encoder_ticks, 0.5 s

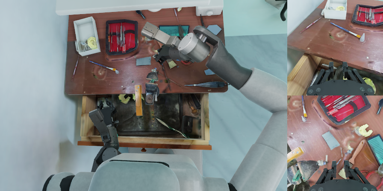R joints 70 35 -72 -98 68 66 7, 464 -4 133, 26 47 -84, 88 -48 0, 17. L joints 49 24 26 -133 -13 3 53, 282 239 46, 86 31 -40, 33 -94 -1, 20. Camera 170 -70 973, 15 14 -98, 2 -99 -14
2849,2446,1233,938,2823,2800,2125,17,2608,2323,2340,537,1899,2080,2649,20

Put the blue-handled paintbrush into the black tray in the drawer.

2867,2368,1170,979,2887,2744,2049,17,2608,2323,2340,537,1899,2080,2649,21
